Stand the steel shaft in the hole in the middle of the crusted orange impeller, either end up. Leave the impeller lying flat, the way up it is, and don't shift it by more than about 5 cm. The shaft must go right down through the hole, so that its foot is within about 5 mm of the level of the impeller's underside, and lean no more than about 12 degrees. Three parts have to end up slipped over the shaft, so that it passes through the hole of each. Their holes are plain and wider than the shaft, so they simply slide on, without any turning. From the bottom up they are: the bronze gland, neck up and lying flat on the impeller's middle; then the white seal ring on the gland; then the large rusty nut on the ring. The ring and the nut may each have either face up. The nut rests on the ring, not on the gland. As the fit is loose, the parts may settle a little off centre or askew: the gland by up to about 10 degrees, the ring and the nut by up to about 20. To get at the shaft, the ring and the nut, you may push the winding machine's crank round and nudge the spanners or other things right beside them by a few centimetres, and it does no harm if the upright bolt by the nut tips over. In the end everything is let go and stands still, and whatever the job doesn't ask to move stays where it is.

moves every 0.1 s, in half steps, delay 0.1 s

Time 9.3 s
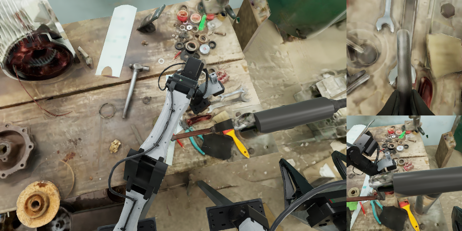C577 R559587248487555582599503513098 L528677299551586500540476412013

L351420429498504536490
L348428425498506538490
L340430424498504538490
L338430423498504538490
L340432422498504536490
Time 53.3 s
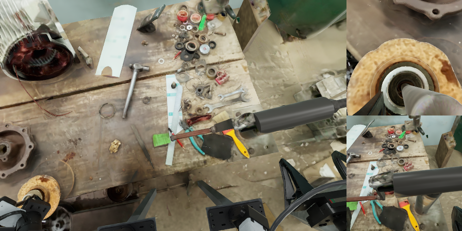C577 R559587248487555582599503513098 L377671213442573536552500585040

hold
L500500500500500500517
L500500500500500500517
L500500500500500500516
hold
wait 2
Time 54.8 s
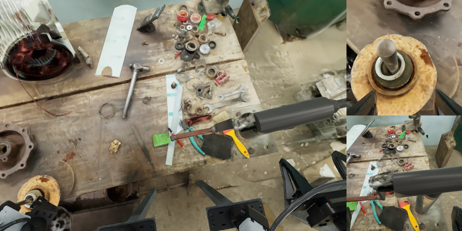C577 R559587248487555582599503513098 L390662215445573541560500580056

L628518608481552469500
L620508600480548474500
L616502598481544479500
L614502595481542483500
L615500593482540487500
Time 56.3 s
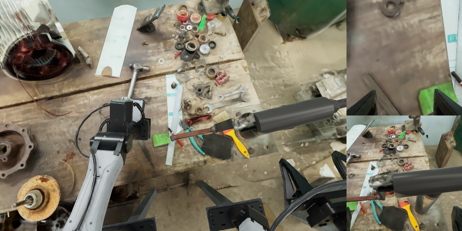C577 R559587248487555582599503513098 L472671282516592537599488489056

L631514568499524504500
L633518566501524504500
L637526555505526509500
L638530547508526511500
L628532533510524514500
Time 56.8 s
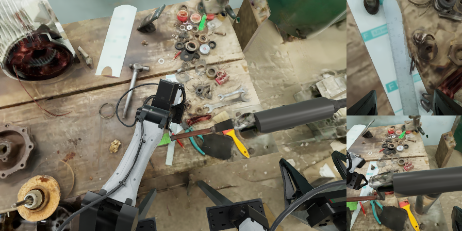C577 R559587248487555582599503513098 L502676296523591534594488468056

L617532529514524514500
L583522524516518515500
L556516519514512512500
L526504516511506510500
L509494518509502508500
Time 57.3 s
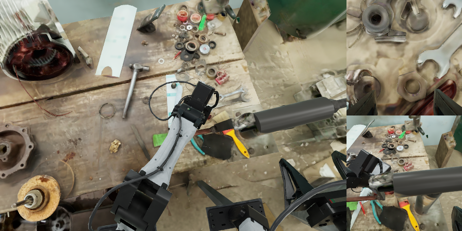C577 R559587248487555582599503513098 L524683298523591535588496453056

L499492518507500507500
L498492514505500505500
L498496512505500505500
L498498510503500505500
L499498508
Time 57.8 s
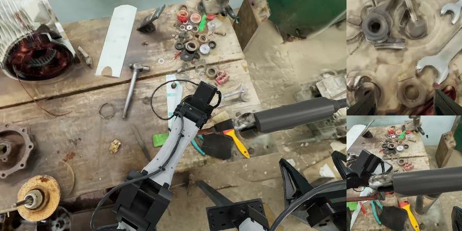C577 R559587248487555582599503513098 L524682299522590538588498452056

L499500504
hold
L498502498
L498502498
hold
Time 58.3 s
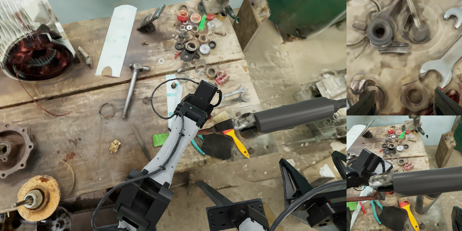C577 R559587248487555582599503513098 L524682300521590539588500452056

L499502496
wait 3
L506516487500500500486
L514532478500502500486
L512542476500502500492
L513540480
L511528494
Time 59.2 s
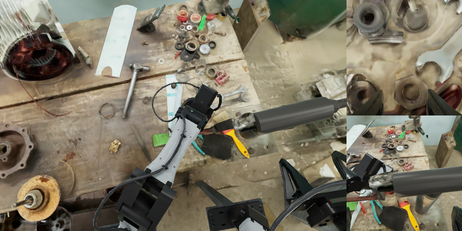C577 R559587248487555582599503513098 L525687297520591537587500451043

L506522501
L502518502
L500516500
L500514498
L498512498
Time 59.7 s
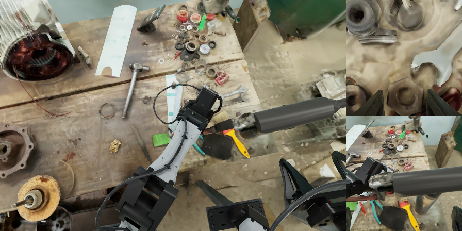C577 R559587248487555582599503513098 L526689297521590538587500450043

L499512496
L499512496
L499510496
L500506498
L500504498
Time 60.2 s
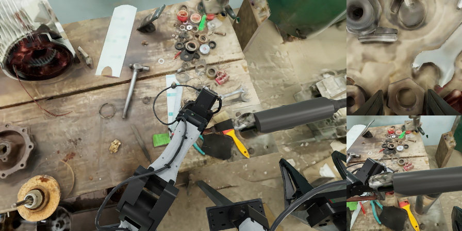C577 R559587248487555582599503513098 L526690297521590539587500451043

L500502498
hold
L501502496
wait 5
L500500500498500500460
L500500498498500500460
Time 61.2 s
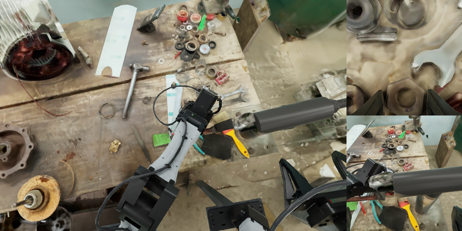C577 R559587248487555582599503513098 L526690297521590539587500452036

L500500500500500500465
L500500500500500500465
L500500500500500500465
L484470512498498500490
L470442525
L423420524492488497490
L383406524491478492490
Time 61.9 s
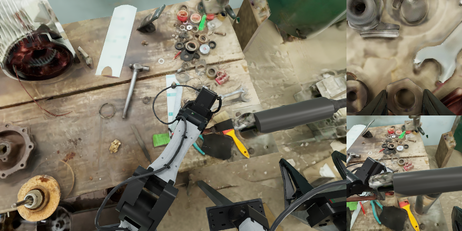C577 R559587248487555582599503513098 L524688297520591536588500452036

L345402503489470492490
L336386488491468492490
L343384467493470493490
L351392454493470493490
L354410440491470494490
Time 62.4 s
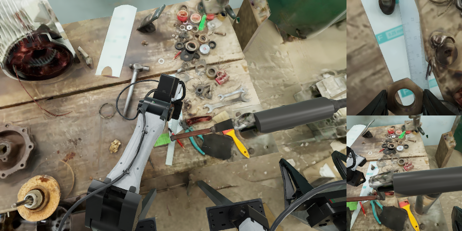C577 R559587248487555582599503513098 L493676298514594532596495473036

L351420433490470496490
L350424425494470497490
L353424422496470497490
L356424416498468500490
L360424415502468500490
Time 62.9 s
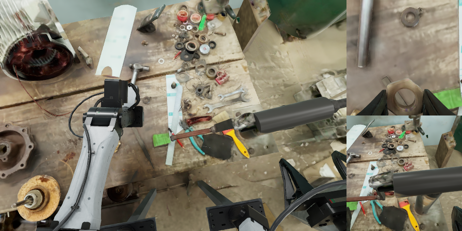C577 R559587248487555582599503513098 L461665285507596527600493499036

L363430409502468502490
L364432403504466503490
L366434401505464505490
L369436398507462505490
L371436394509462508490
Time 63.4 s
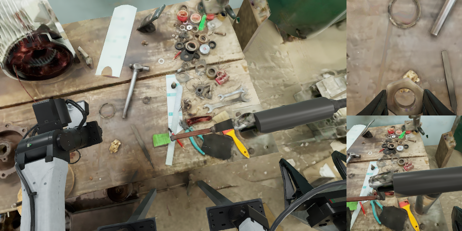C577 R559587248487555582599503513098 L430655268498596527596494528036

L374436392511460510490
L378438389510460512490
L380440389512460514490
L383444386512458516490
L383444386511458518490
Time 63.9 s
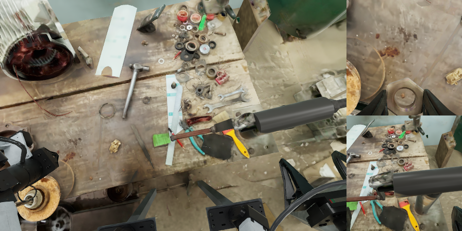C577 R559587248487555582599503513098 L402646246484595528581496559036

L383450384511458520490
L383452386511460522490
L393458400513466522490
L400466417512472524490
L427486452511484520490
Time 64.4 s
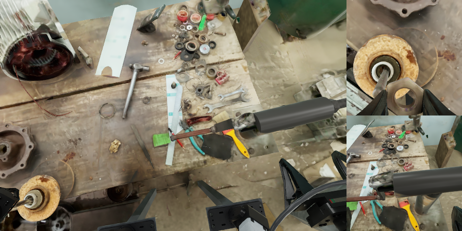C577 R559587248487555582599503513098 L380644221471593521557499582036

L449506480507494517490
L472506499506502513490
L483500505506504511490
L483484507506504511490
L485480508506504511490
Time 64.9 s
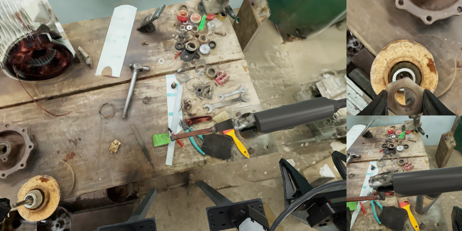C577 R559587248487555582599503513098 L373647215466592521551500586036

L489482504506504511490
L489482504504504511490
L491484503505502509490
L496484499503502507490
L498486500
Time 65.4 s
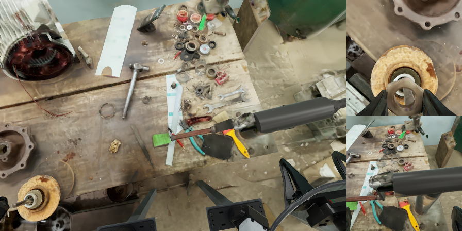C577 R559587248487555582599503513098 L372646216464591523553500585036

L500488498
L500490500
L500492500
hold
hold
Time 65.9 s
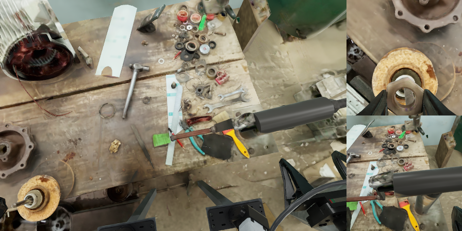C577 R559587248487555582599503513098 L372645216462590524553500585036

hold
L521504495500502500490
L540510490500506500490
L548518490500506500490
L540524490500506500490
L519522497
L506518501
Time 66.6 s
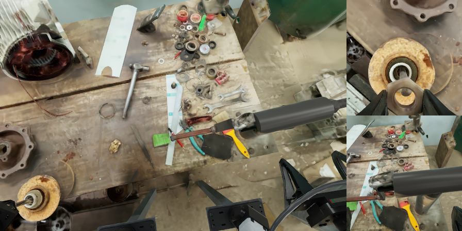C577 R559587248487555582599503513098 L379646214462589525555500583036

L498510502
L498508502
L500510502
L502510500
L502510500
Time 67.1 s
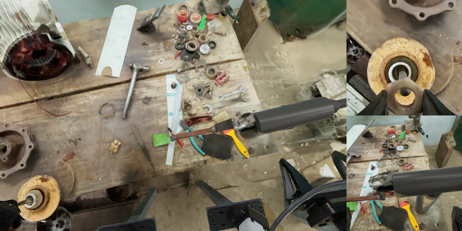C577 R559587248487555582599503513098 L379647214462589525556500583036

L502508500
L500504500
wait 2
L498506502499500496490
L493510503
L493516503497500493490
L493516503497500493490
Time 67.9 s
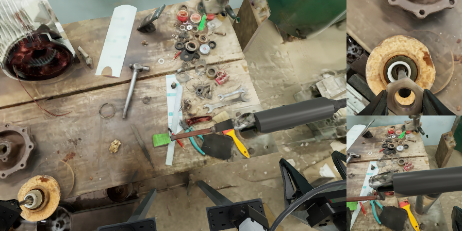C577 R559587248487555582599503513098 L379649214464590525556500583036

L496510501
L496510501499500496490
L496510501
L498512502
L496516501
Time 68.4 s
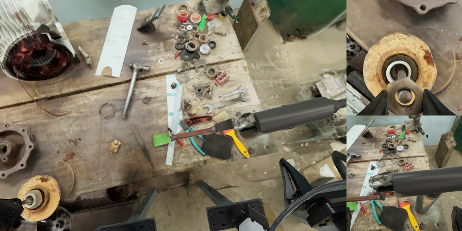C577 R559587248487555582599503513098 L378651215466591524556499583036

L496520499
L496522499
L496524499
L494522499
L494522499500500500490
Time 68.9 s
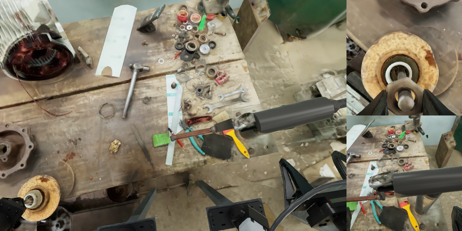C577 R559587248487555582599503513098 L378654215466591524556499583036

L494516499
L494518499
L494518501502500502490
L494522501
L494522499
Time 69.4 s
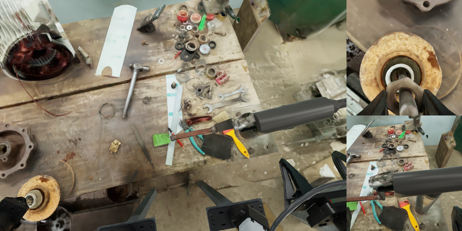C577 R559587248487555582599503513098 L378658214466591524556499583036

L492518501
L490518500499500504490
L492522501
L492522499
L492520499500500502490
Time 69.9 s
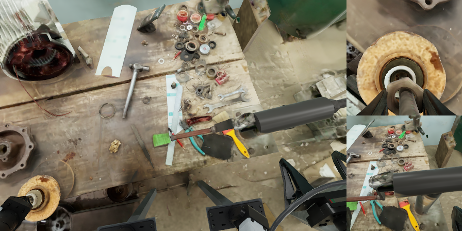C577 R559587248487555582599503513098 L377661214465590525556499583036

L492522499
L492522499
L492522499500498502490
L492520499
L494520499
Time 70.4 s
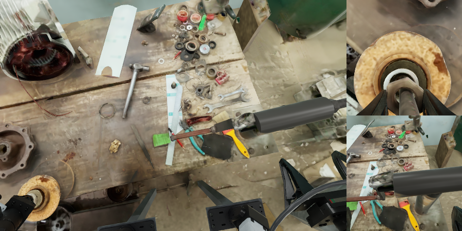C577 R559587248487555582599503513098 L377665214464590525557500582036

L494518499
L494520497
L496516497
L496512497
L496506497
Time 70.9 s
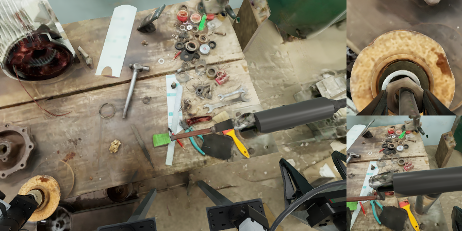C577 R559587248487555582599503513098 L376668214463589525556500583036

L496506497
L498506498
L498506498
L498506498
L498504498
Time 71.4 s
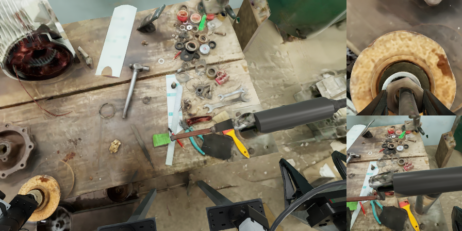C577 R559587248487555582599503513098 L376668215463590525556500583036

hold
hold
hold
L500498498500500500524
L500498498500500500524
L500498500500500500522
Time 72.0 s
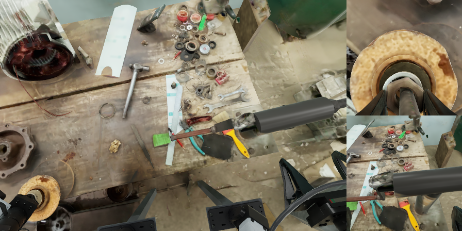C577 R559587248487555582599503513098 L376669214463590525556500583047

hold
hold
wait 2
L516484490
L529468480
L550450468
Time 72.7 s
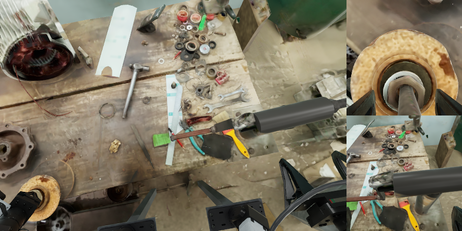C577 R559587248487555582599503513098 L376668214463590525556500583059

L565438460
L574442457
L581452460501504492500
L572468469500506490500
L560476477500506490500
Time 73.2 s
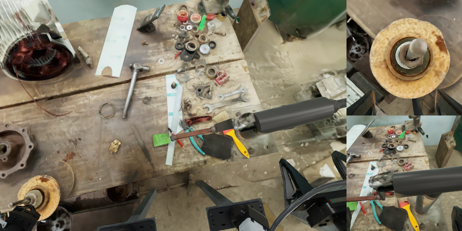C577 R559587248487555582599503513098 L385656206459588524554502584059

L542486491501506492500
L525490498501504494500
L514490502
L510490504
L508488503
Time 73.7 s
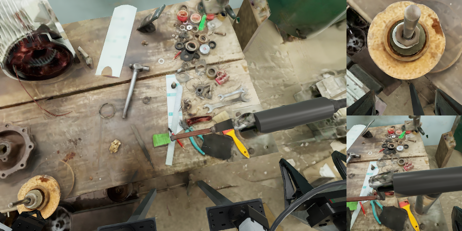C577 R559587248487555582599503513098 L390655203463590523554501584059

L505488505
L503486505
L501490504
L502494502
hold
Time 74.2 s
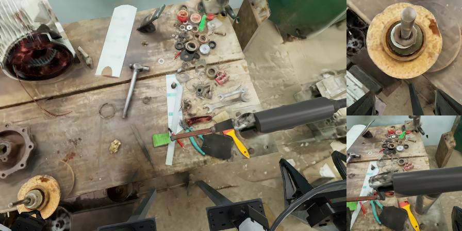C577 R559587248487555582599503513098 L391653204463590525555500583059

hold
hold
hold
hold
hold
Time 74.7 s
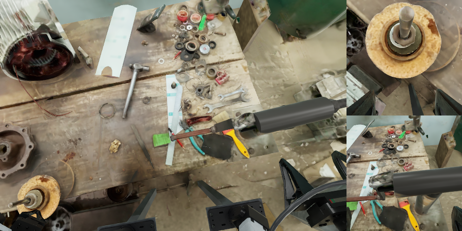C577 R559587248487555582599503513098 L391653204463590525556500583059

hold
hold
hold
hold
hold
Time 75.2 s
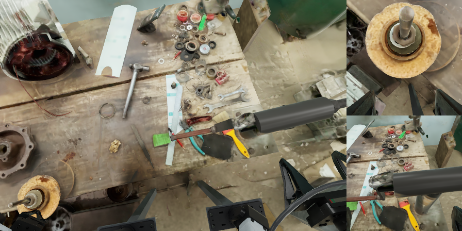C577 R559587248487555582599503513098 L391653204463590525556500583059

hold
hold
hold
hold
hold
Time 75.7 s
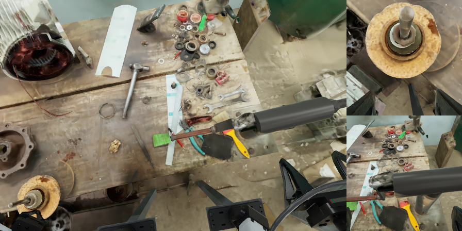C577 R559587248487555582599503513098 L391653204463590525556500583059

done
